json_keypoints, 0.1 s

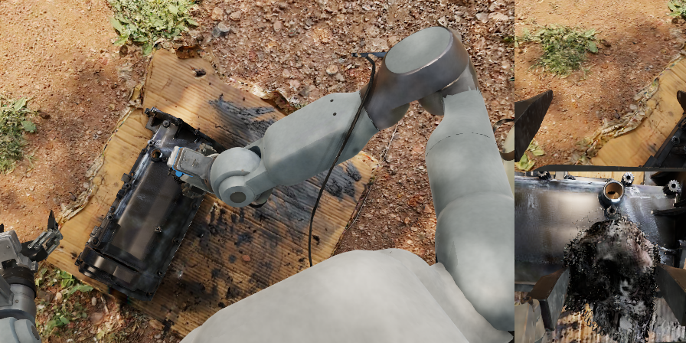R 381 55 154, 35 26 -90, 71 -70 7, 68. L 408 387 234, 79 -15 -60, -16 -99 4, 101. Camera 124 9 1341, 16 -7 -98, -41 -91 0
{"right": {"points": [339.0, 23.0, 262.3, 349.6, 85.5, 151.3, 412.2, 23.8, 157.5]}, "left": {"points": [313.7, 405.0, 305.3, 399.0, 327.3, 236.3, 417.9, 447.2, 231.5]}}

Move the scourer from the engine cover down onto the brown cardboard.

{"right": {"points": [327.6, -36.4, 269.0, 344.1, 22.0, 158.4, 400.7, -31.2, 166.3]}, "left": {"points": [313.8, 405.2, 305.2, 399.0, 327.4, 236.2, 417.9, 447.2, 231.3]}}
